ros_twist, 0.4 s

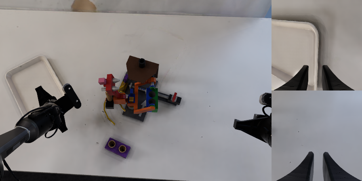R 227 -317 249, 61 -8 -79, -10 -99 2, 12. L 297 305 78, 45 31 -84, -68 -49 -55, 18. Camera -1 -14 873, 43 4 -90, 6 -100 -2

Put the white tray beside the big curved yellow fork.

right_twist: {linear: {x: 0.000, y: 0.000, z: 0.000}, angular: {x: 0.00, y: 0.00, z: 0.00}}
right_gripper: {position: 0.011}
left_twist: {linear: {x: 0.013, y: 0.010, z: -0.023}, angular: {x: 0.00, y: 0.00, z: 0.00}}
left_gripper: {position: 0.018}
